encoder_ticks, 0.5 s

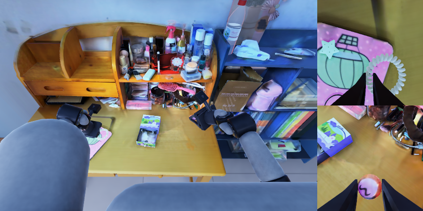R joints 15 25 -10 -132 -10 53 -37, 517 -97 138, 58 48 -65, 65 -76 2, 32. L joints 5 40 5 -110 15 70 -25, 484 346 61, 35 -10 -93, -22 -98 2, 9. Torso joints 702. Base. Camera 63 62 670, 70 0 -71, 0 -100 0
2214,2330,1937,543,1939,2648,1632,32,2106,2506,2102,797,2220,2848,1759,9,702,0,0,2048

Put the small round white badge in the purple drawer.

2256,2423,1976,595,1979,2497,1573,30,2071,2549,2099,941,2204,2729,1691,8,702,0,0,2048
